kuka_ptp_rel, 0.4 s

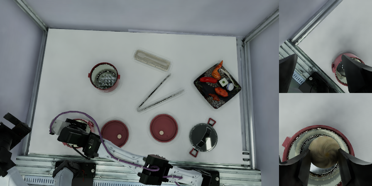R joints 73 148 133 -26 1 1, 192 324 83, 24 72 -65, 95 -30 1, 50. L joints 46 61 72 -62 0 0, 170 488 256, 44 46 -77, 72 -69 0, 89. Camera 197 -1 1009, 21 1 -98, 6 -100 0

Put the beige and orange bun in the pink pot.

R: PTP_REL {A1 0.01, A2 -0.31, A3 -0.66, A4 0.28, A5 -0.10, A6 -0.12}
R: GRIP(8.6)
L: GRIP(90.4)
